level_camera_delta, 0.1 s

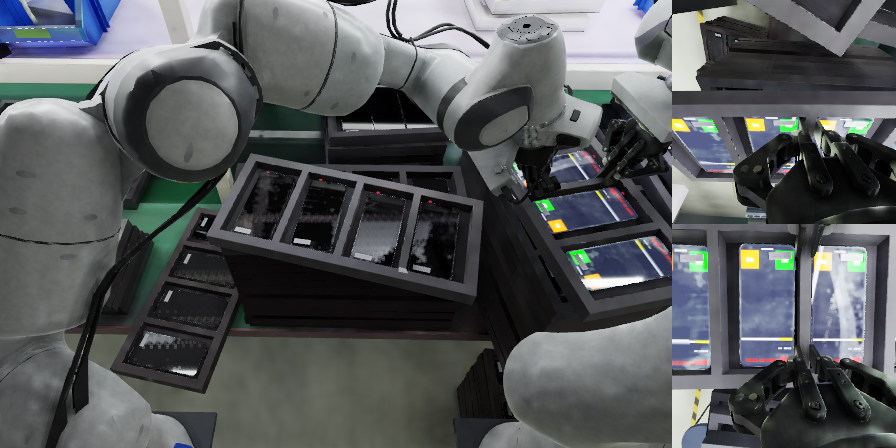R 503 572 564, -24 97 -3, -20 -2 98, 15. L 366 581 538, 38 92 7, -19 1 98, 15. Camera 991, 0 79 62, 100 0 0

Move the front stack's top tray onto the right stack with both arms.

R526534511499507497486 L522528520500505502486
